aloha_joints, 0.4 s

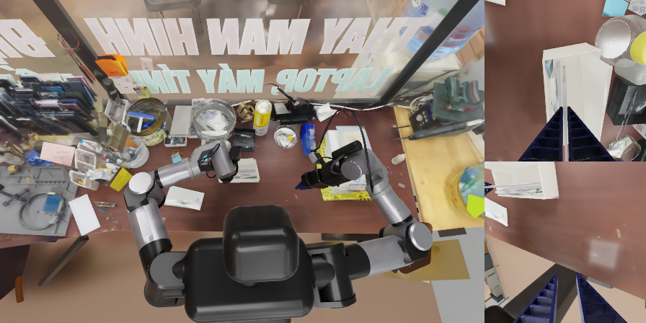R joints -18 -74 4 -115 -105 85 -59, 279 -231 203, 1 52 -85, 0 -85 -52, 24. L joints -75 40 -65 -98 68 85 -72, 392 51 119, 14 0 -99, 99 -2 14, 8. Camera 58 11 1262, 31 -2 -95, -6 -100 0
[-1.306, 0.702, -1.127, -1.704, 1.187, 1.475, -1.261, 0.08, -0.312, -1.291, 0.077, -2.013, -1.829, 1.477, -1.029, 0.24]

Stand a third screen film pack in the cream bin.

[-1.267, 0.672, -1.162, -1.644, 1.143, 1.421, -1.234, 0.00, -0.312, -1.291, 0.077, -2.013, -1.829, 1.477, -1.029, 0.24]
